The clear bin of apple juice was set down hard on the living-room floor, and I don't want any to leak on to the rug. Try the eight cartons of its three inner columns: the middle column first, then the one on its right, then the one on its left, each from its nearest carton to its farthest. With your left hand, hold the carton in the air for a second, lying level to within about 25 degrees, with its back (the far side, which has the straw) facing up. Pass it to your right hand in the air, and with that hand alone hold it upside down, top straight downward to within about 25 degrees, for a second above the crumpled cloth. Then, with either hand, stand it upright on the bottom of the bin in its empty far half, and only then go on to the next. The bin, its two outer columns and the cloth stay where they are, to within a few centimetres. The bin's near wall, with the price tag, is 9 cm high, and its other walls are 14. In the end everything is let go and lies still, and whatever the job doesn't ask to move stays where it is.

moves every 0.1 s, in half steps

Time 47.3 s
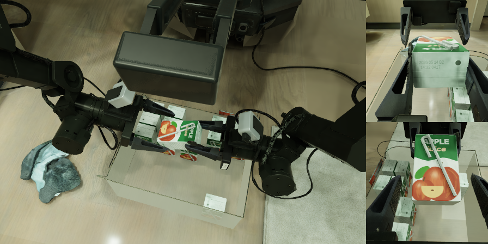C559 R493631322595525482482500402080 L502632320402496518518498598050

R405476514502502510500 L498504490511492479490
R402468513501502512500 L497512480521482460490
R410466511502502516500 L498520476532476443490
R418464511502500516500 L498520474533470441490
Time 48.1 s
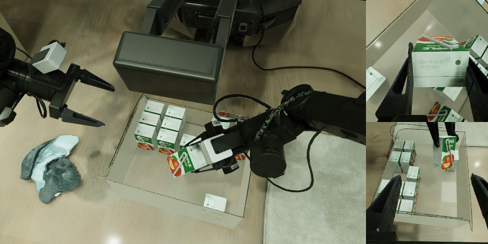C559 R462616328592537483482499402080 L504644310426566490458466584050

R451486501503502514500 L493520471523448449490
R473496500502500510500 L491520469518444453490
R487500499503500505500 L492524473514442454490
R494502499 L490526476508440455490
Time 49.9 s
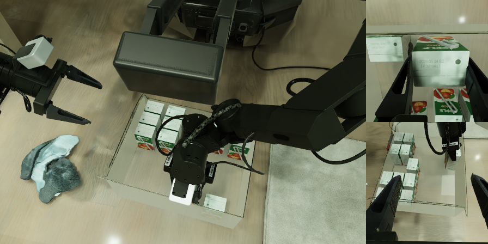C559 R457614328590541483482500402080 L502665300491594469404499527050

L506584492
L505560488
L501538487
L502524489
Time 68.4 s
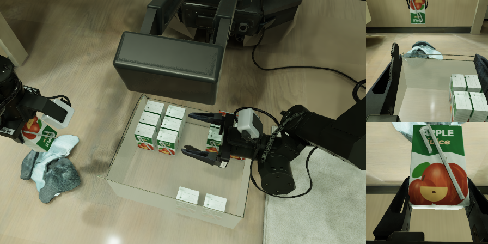C559 R420634323485599502482499402051 L501629320402493519519500598079

R623500500487500427490
R624506504489500427490
R628506501488500425490
R628510501488500425490
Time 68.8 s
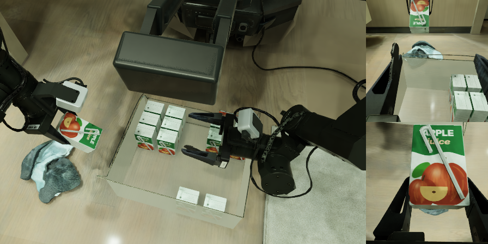C559 R444633322536593491482498402051 L501629320402493519519500598079

R628512505488500423490
R629512508490500422490
R629510508490500422490
R631508506490498422490
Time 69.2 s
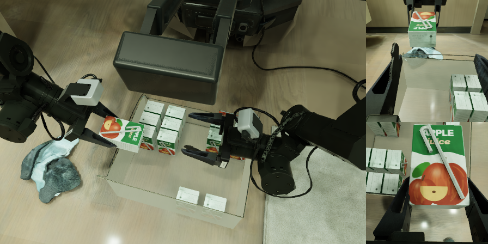C559 R469634321578560483481498402051 L501629320402493519519500598079

R625506507492498430490
R621502506492498438490
R603494502495498460490
R588486498498498476490
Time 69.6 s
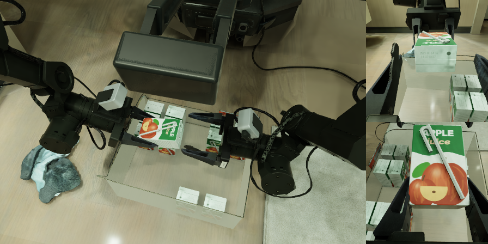C559 R489636322593532482481500402051 L501629320402493519519500598079

R562480494499498486490
R544482494498500492490
R524490498
R515492503501498494490
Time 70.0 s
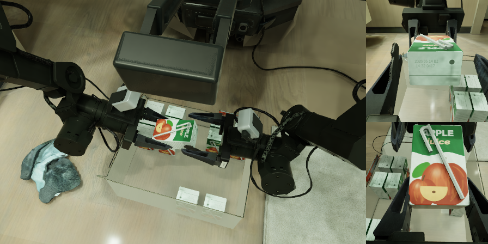C559 R495634320594529481481499402051 L501629320402493519519500598079

R510496506
R509496504
R509494504
R507494504
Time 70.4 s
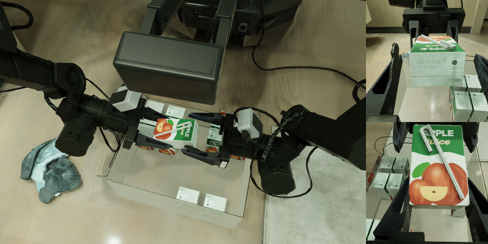C559 R495634321594528482481501402051 L501629320402493519519500598079

R507496503
R504498501
hold
hold
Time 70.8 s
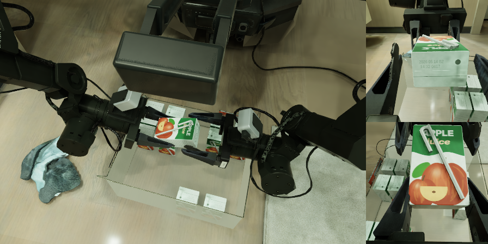C559 R496633321595527483482501402051 L501629320402493519519500598079

hold
hold
L500500500500500500460
L498500500500500500460
L498500500500500500469
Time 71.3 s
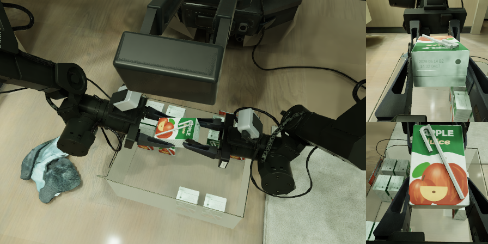C559 R496633321595527483482501402051 L501629320402493519519500598051

L498500500500500500485
L500500500500500500485
L500500500500500500485
R498498500500500500531
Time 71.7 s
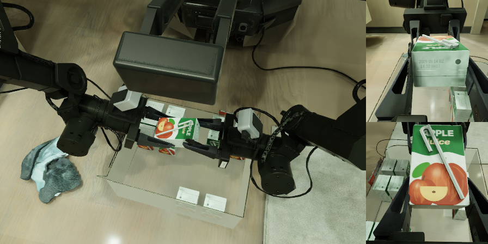C559 R496633321595527483482501402054 L501629320402493518519499598050

R496498501500500500531
R470494505499500502522
R445490511 L498494500
R411480515502502510500 L495500495504496491490
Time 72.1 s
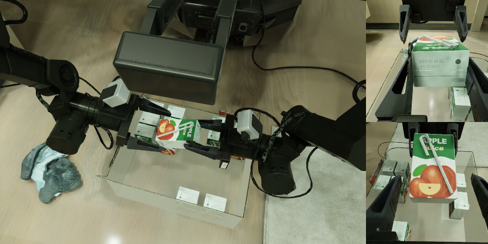C559 R490630322595525482482499402080 L502631320402496518518498598050

R394470519503502514500 L490506492511492479490
R391460517504502516500 L482514486523484460490
R399460516504502518500 L477522483532478445490
R405460516505502519500 L475522479533470441490
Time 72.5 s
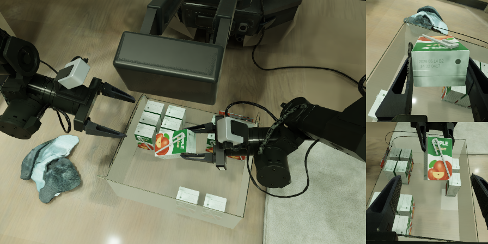C559 R474622324594530482482499402080 L499636317403522508504480598050

R405460516505502521500 L473520480531466441490
R423468512504502518500 L473518480530460446490
R438478506504502516500 L471520482530458446490
R466492504502500510500 L468520477525452449490
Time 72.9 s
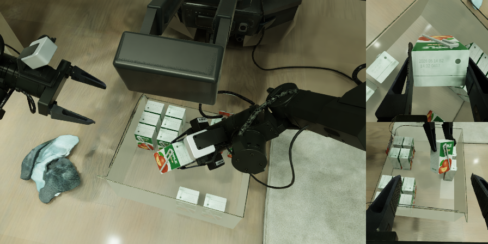C559 R459614328590539483482499402080 L496644312426566490458466584050

R484502502504502507500 L466522479521448450490
R494506501 L466524479517444451490
R496504501 L465526482513444452490
R497504503 L464524480508442455490
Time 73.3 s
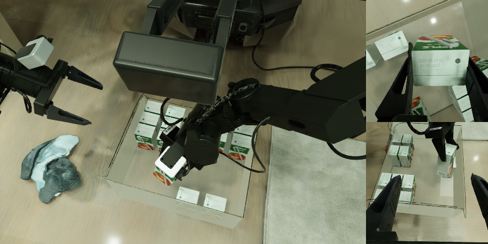C559 R458614327590540482481499402080 L492650308463590476419482555050

R497504503 L466524477504438456490
R497504503 L471518482500452467490
R497502503 L476512487499468478490
L488504491500484490490
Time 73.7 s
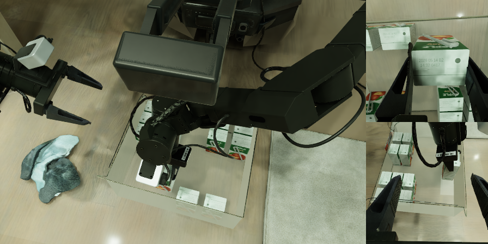C559 R457615327589541482481499402080 L488654306490595470405500530050

L494498493499494496490
L499496496
hold
hold
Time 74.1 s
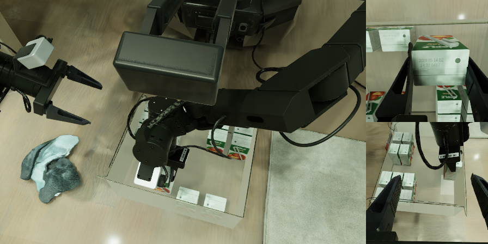C559 R457615327589541482481499402080 L487654305491595470404500529050

hold
hold
hold
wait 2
L500514498
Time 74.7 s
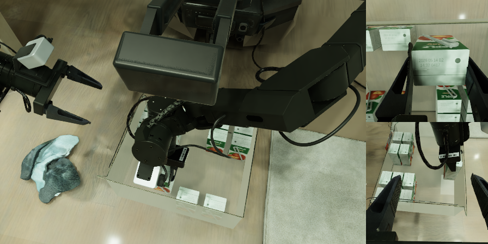C559 R457615327589541483481499402080 L487654305492595469404501528050

L500530498
L501564494
L503590493
L504594493
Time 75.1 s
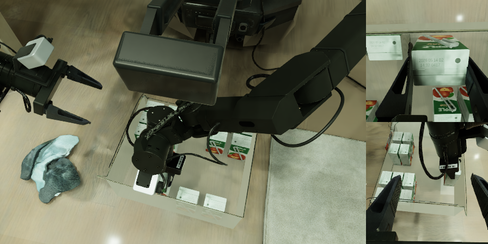C559 R457615327589541483481499402080 L485662305490595470404499528050

L508586490
L505562488
L499538488
L500524490
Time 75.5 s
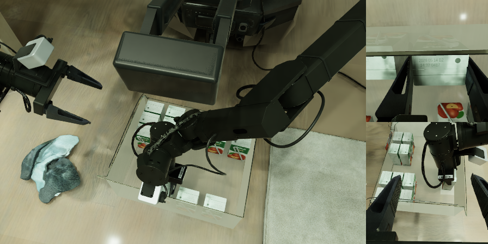C559 R457615327589541483481499402080 L486676304492595470404501528050

L502518491
L505512495
L505508495
L505506497
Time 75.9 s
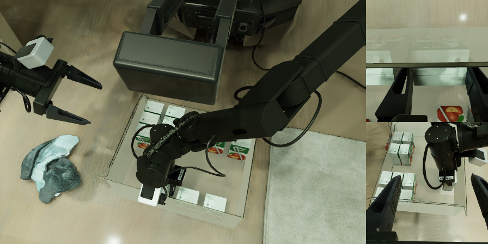C559 R457615327589541483481499402080 L486677303492595470404501528050

L505506497
L505506497
L505508497
L503504497
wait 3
